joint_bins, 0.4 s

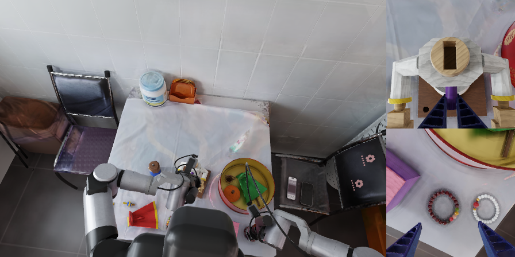R joints -28 -94 57 -142 -52 57 -53, 201 -298 89, 15 7 -99, 53 -85 2, 74. L joints -73 43 -77 -119 35 81 5, 400 23 143, 56 -14 -81, -25 -97 0, 13. Camera 28 0 1264, 49 3 -87, 11 -99 2

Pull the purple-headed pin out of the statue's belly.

135 127 131 127 137 123 134 183 128 128 128 128 128 128 128 17
